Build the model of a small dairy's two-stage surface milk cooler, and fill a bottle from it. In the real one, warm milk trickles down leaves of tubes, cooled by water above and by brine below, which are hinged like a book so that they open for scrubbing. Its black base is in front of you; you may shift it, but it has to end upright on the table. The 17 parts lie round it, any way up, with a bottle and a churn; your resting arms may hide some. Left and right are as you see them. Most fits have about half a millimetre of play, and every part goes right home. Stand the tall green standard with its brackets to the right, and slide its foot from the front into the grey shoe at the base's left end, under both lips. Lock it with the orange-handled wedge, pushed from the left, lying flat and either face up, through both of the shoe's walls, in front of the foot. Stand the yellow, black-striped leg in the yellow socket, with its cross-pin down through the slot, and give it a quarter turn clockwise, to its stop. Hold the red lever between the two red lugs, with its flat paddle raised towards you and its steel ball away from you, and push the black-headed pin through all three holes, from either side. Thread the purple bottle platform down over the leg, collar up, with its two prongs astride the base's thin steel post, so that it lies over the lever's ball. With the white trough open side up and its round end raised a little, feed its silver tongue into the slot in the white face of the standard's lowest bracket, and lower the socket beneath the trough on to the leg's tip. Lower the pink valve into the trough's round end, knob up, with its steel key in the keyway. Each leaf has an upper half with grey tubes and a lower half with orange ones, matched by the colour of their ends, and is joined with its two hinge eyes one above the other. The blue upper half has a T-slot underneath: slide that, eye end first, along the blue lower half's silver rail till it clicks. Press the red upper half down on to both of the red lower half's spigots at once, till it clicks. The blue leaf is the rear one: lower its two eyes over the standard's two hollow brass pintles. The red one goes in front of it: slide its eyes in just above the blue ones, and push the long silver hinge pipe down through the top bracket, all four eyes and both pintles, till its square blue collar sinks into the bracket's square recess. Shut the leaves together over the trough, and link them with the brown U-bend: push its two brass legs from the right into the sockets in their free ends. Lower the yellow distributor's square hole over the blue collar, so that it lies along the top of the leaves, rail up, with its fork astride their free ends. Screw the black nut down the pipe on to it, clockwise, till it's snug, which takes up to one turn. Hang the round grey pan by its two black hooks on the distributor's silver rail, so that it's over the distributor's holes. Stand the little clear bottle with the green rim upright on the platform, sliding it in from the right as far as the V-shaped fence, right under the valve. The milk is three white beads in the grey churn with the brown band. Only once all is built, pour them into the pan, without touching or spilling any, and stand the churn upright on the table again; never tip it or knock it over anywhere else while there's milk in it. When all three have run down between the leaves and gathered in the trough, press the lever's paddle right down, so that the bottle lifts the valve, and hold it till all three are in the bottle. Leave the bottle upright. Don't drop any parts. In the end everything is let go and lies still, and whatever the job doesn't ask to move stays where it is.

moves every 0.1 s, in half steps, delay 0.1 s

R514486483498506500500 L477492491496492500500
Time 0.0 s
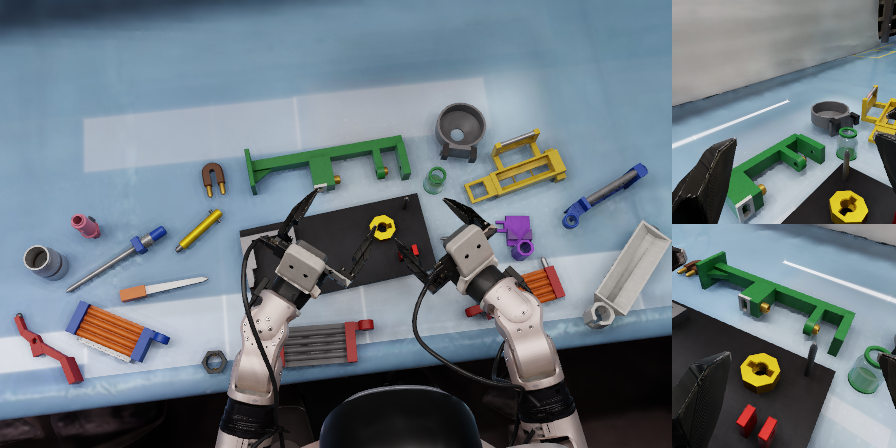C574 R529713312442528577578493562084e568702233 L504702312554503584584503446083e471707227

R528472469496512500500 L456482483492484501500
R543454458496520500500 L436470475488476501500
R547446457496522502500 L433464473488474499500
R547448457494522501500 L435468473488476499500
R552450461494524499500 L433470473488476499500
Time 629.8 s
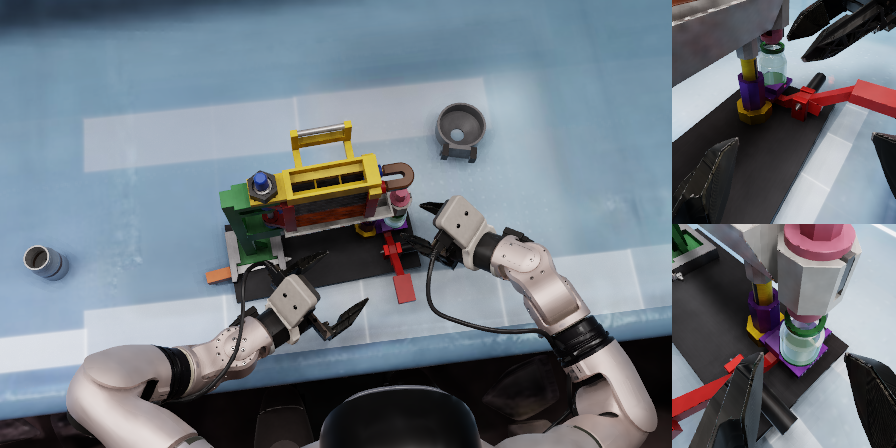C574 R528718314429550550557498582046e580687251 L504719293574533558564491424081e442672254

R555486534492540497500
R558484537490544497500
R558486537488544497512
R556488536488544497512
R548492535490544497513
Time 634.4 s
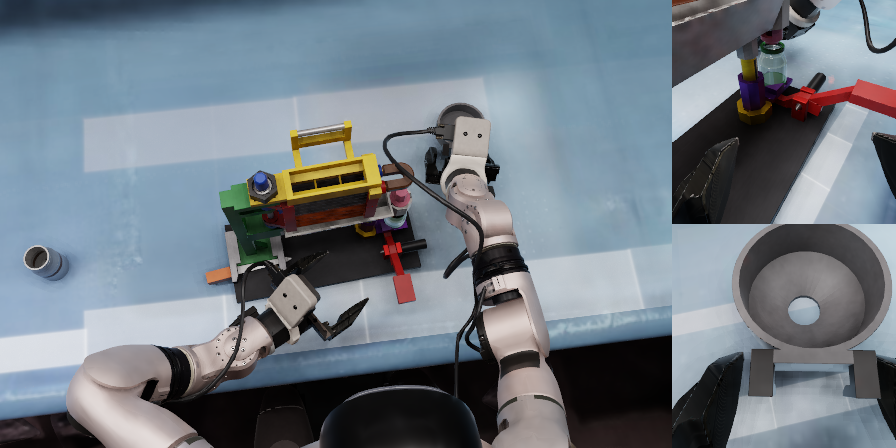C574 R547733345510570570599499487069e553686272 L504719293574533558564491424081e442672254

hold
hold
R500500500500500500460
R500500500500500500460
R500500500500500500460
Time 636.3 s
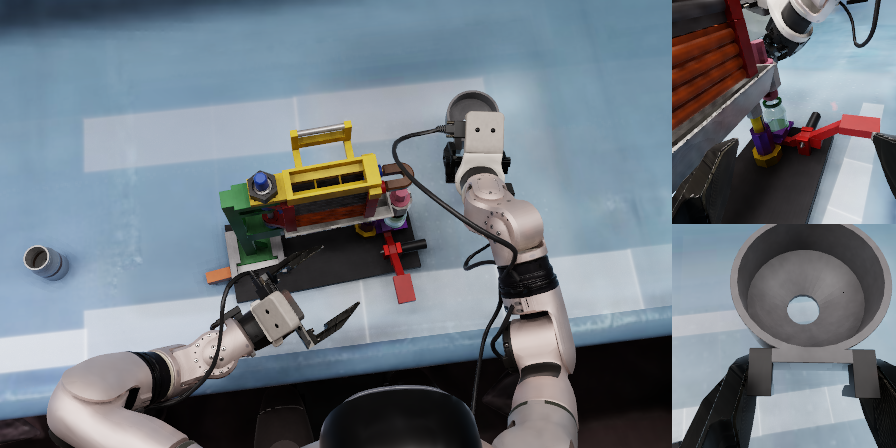C574 R549715341508564576600492497051e562687267 L501706290582514556555513417081e438669250

R509394453526468483490 L494434485545520497500
R509404455526468483490 L493434487546520499500
R505410456528468483490 L493436489546518501500
R503418458528470485490 L495436491546516501500e491492487
R502422460528470483490 L497438492544516503500e493492489
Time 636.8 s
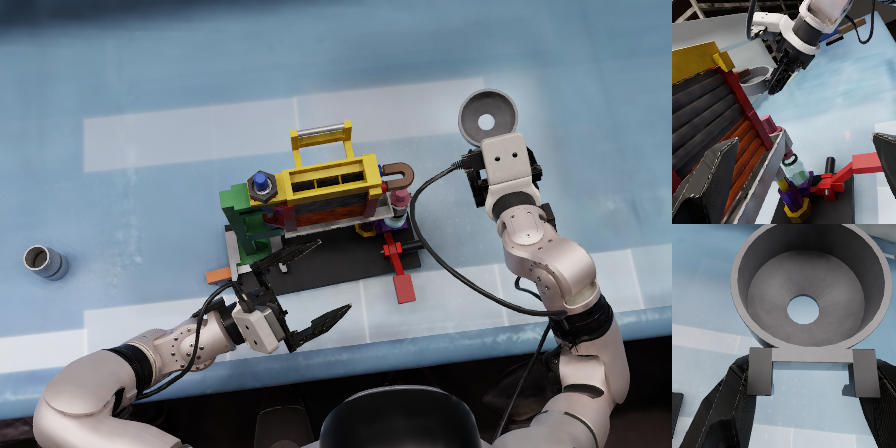C574 R552694331496547588595475518051e575685260 L500692288589495545543541419081e436665248

R500426466528472485490 L500438496546514505500
R499428468528472485490 L504438498546514507500
R501430472530472483490 L508440503546512507500
R501430474532472481490 L511442505545508509500
R499430476532472483490 L515446510545506511500
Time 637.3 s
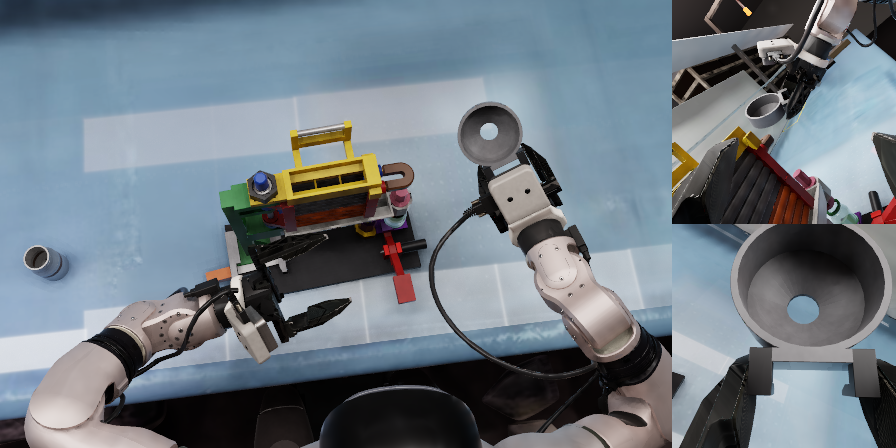C574 R551682323479533592584458534051e586678251 L501678287594486531532568433081e436662248

R499428476534474484490 L519448512545504513500
R498430478534474482490 L525448515545504515500
R498430478534472482490 L528450517545502515500
R498432478534472480490 L530450517543502515500
R498434478536474480490 L530452519543502515500
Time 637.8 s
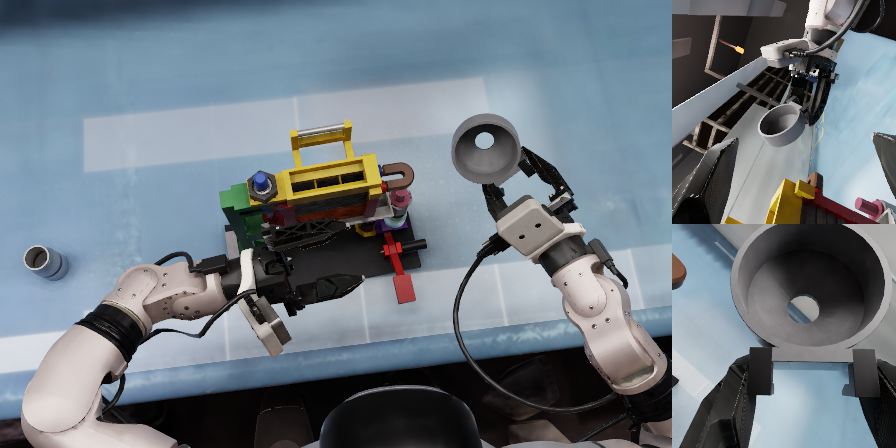C574 R548671317460518590568441543051e591674241 L506667289597488521520589459081e437657250

R500438480536474480490 L530450519542500517500
R500444480534474480490 L530450521544500517500
R498448480532474479490 L527452525541498515500
R496452479530476479490 L528456523539498512500
R496458479530476479490 L514470520523496507500
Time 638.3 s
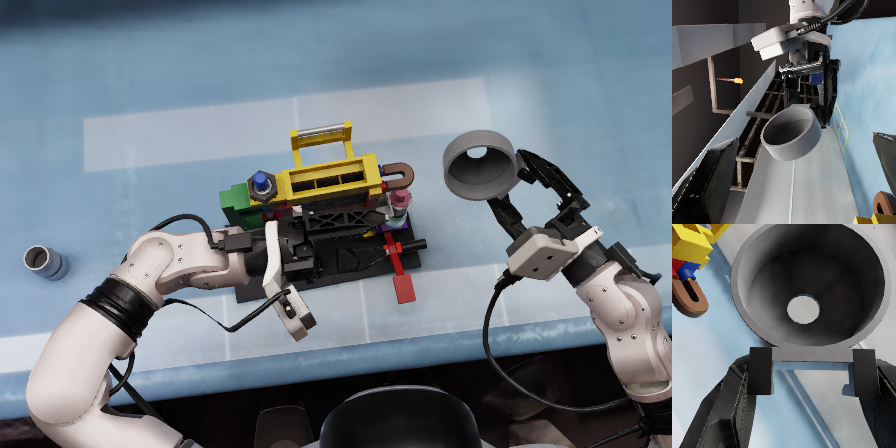C574 R545660311441505580548422540051e591673236 L513658292599495515507599489081e440653254

R496464479528476479490 L504482515512496501500
R494468481530474479490 L499490510
R490470483528474481490 L499490508
R486480484528474481490 L499488508
R483490488524474481490e493506525 L499488508
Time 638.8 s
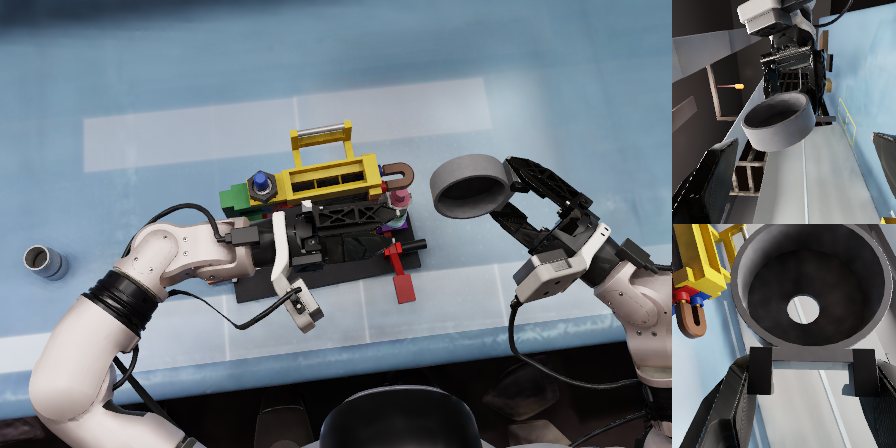C574 R540653306424499565527408529051e591674239 L515656293599497515504600496081e441652255

R479496490524474481490 L499490506
R479502494524476481490 L500492502
R490508497513486487490 L500494502
R492510499511488489490
R490508501511488491490
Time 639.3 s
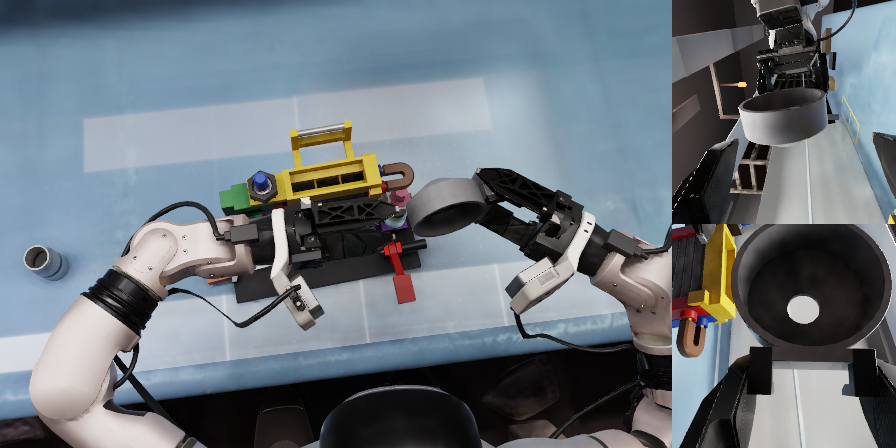C574 R534652304413500549509402516051e589674246 L515655294599496516505600497081e441652255

R490504501513488491490
R496506504509492495490
R498504504509494495490
R496502504509494495490
R494502501509492495490
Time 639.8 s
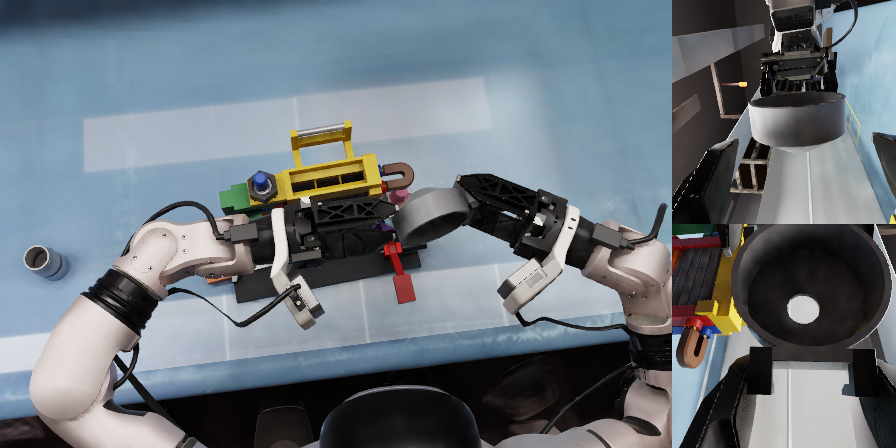C574 R530653303408502540501400507051e588675250 L515655294599495516505600497081e441652255

R496502502509492495490
R502500504504496498490
R506498505
R510496505
R510494505
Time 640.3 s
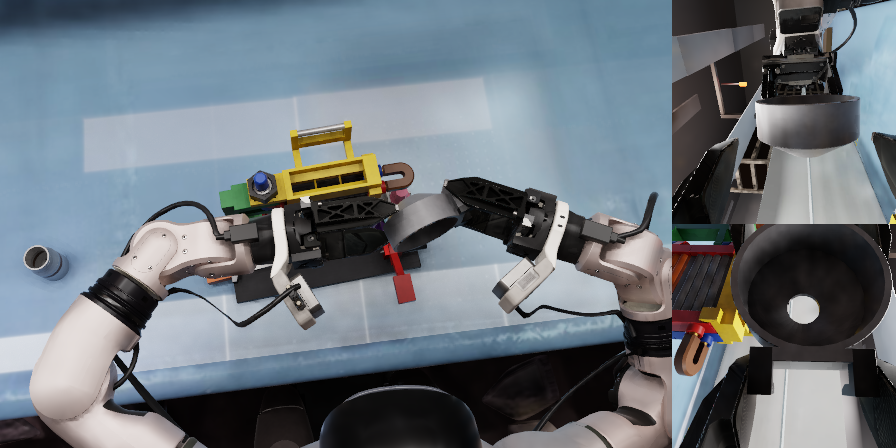C574 R528654302406504534496400502051e586674253 L515655294599495516505600497081e441652255

R510494505
R510494505
R510494505
R506494503
R504494500
hold
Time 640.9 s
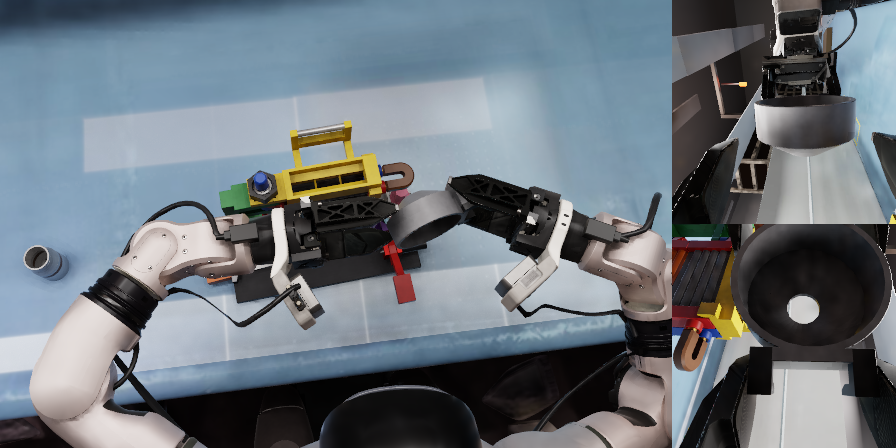C574 R529654303406504535497400502051e586674252 L515655294599495516505600497081e441652255

hold
hold
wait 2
L518498502
L532498503
L536498506498498502500
